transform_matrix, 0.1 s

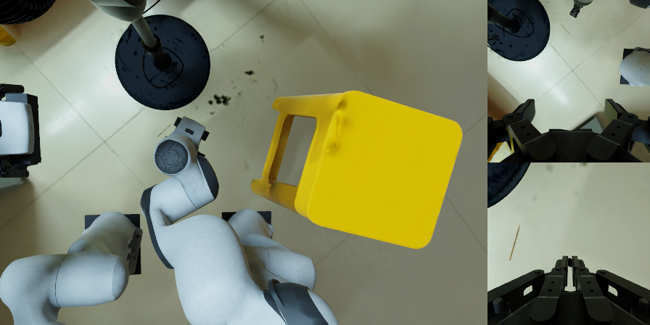R 281 -22 67, 2 -2 -100, -45 -90 1, 6. L 322 217 451, -2 0 -100, -100 -1 2, 85. Camera 318 -89 1033, -8 -12 -99, 1 -99 12
right matrix: 0.895 -0.446 0.018 0.281 -0.445 -0.895 -0.021 -0.022 0.026 0.011 -1.000 0.067; gripper: 0.006
left matrix: 0.014 -1.000 -0.015 0.322 -1.000 -0.014 0.001 0.217 -0.001 0.015 -1.000 0.451; gripper: 0.085

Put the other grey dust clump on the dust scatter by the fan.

right matrix: 0.857 -0.515 -0.003 0.351 -0.515 -0.857 -0.004 -0.067 0.000 0.005 -1.000 0.068; gripper: 0.000
left matrix: 0.014 -1.000 -0.016 0.322 -1.000 -0.014 0.000 0.217 -0.001 0.016 -1.000 0.451
